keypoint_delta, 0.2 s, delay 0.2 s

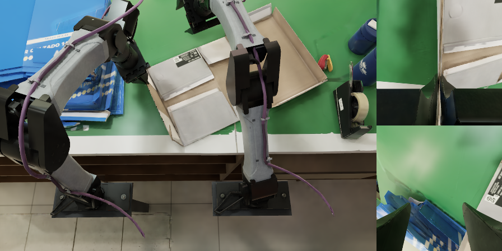R -11 686 591, -23 87 44, 38 49 -78, 70. L -127 687 373, 16 96 23, 88 -24 41, 2. Camera 796, 0 95 32, 100 0 0

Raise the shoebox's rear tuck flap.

R525493457507512489507500492 L499503500495501496503499500
